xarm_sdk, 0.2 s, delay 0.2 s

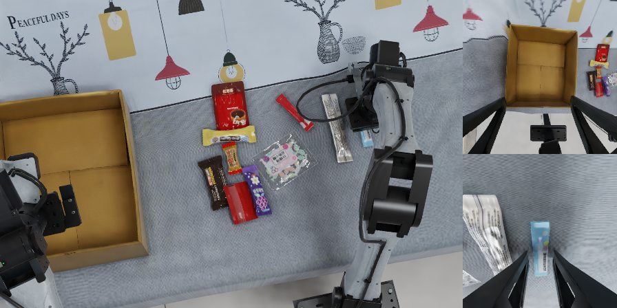R 376 -354 14, -2 2 -100, -1 -100 -2, 38. L 277 285 299, 46 2 -89, 3 -100 -1, 98. Camera 32 3 1419, 23 -4 -97, -19 -98 0
right.set_servo_cartesian([376.3, -353.8, 13.6, -178.8, 1.2, -0.3])
right.set_gripper_position(333)
left.set_servo_cartesian([276.9, 284.8, 299.5, -179.1, -27.6, 1.2])
left.set_gripper_position(850)

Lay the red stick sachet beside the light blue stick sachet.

right.set_servo_cartesian([379.3, -355.8, 49.2, -180.0, 0.5, 1.4])
left.set_servo_cartesian([276.8, 284.7, 299.6, -179.1, -27.6, 1.2])
